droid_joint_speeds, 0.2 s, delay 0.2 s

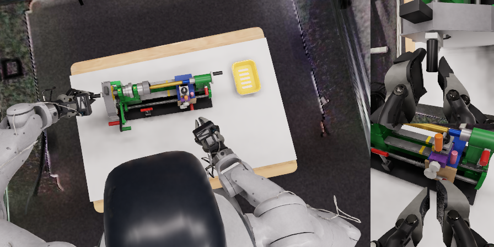R joints -109 -48 56 -117 -68 25 0, 329 -134 154, 88 32 -34, 34 -94 0, 7. L joints 26 -38 -1 -69 84 -26 30, 486 216 151, 32 -72 -62, -87 3 -48, 13. Camera 155 -49 1361, 14 -3 -99, -20 -98 0

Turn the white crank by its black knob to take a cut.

[0.00, 0.00, 0.00, 0.00, 0.00, 0.00, 0.00, 0.95, 0.04, 0.03, 0.01, -0.04, 0.01, 0.05, -0.01, 0.95]
